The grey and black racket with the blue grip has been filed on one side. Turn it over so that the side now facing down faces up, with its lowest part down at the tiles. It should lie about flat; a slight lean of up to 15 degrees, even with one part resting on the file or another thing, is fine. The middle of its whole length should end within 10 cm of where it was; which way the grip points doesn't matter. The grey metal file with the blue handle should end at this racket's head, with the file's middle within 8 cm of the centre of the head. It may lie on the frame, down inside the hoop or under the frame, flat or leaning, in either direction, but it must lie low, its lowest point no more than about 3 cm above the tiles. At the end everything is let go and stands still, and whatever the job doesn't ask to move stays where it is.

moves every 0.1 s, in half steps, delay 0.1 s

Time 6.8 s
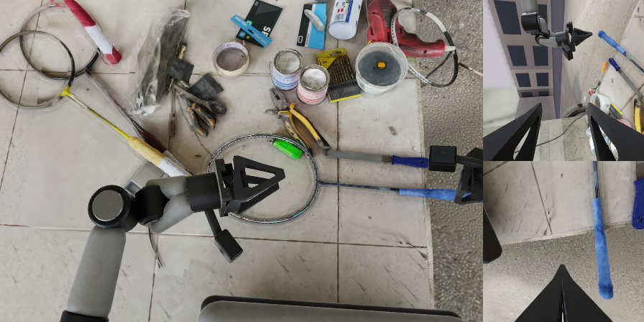C573 R586705285478594473528532590000e613635213 L504664288597517519484598492054e434647206

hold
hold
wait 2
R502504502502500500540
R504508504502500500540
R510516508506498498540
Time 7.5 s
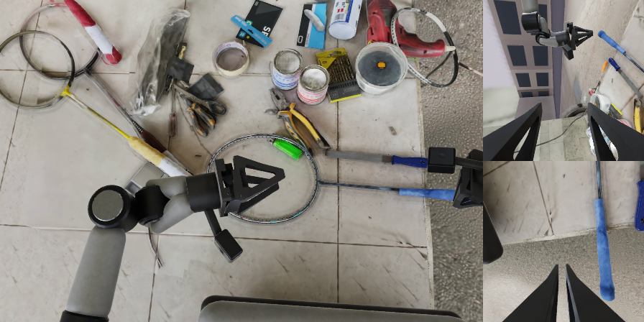C573 R586706284478593472527533590029e613635213 L504664289597517519484598492054e434647206

R514522514508498498531e508478510
R521538519512498496518e508476510
R527542521516496495508
R533552529524492493500
R531564529528490495500
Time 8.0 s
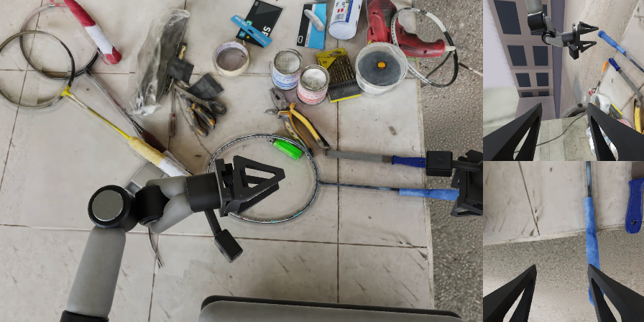C573 R590714290481597484522520595059e612635213 L504664289597517519484598492054e434647206

R529576521532488493500
R523576521536486493500
R515576519530490495496
R512578514522494497500
R502564512512498498486 Le492492502
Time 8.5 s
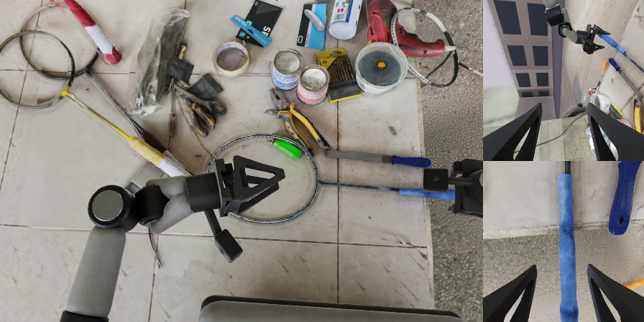C573 R595733294487599507511495599055e609642210 L504664288597517519484598492054e434647206

R496552510504502500489 Le492490502
R498532512502502500488 L500504502
R502516514504502500495
R503504516504502498495
R508502512
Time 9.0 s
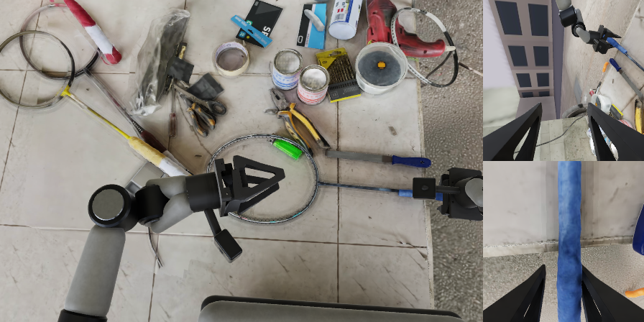C573 R593742294486599507511494599038e604646212 L504664289597516519485599493054e433646206

R506500510504502498463
R506498508504502500464
R506498506502502500478
R508498506502502500479
R508500506502502498479
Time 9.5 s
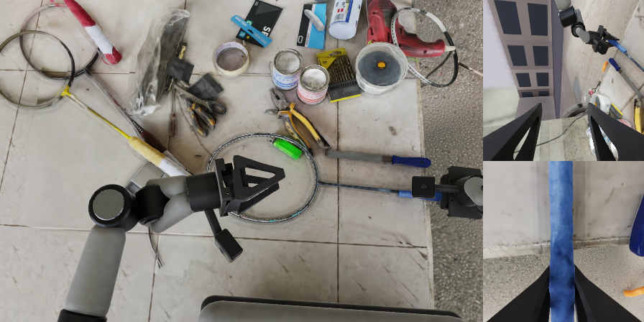C573 R593742295486599508511494599022e604646212 L504664289597517519485599492054e433646207

R506498506
R504480504
R502464504
R498436500
R494422492
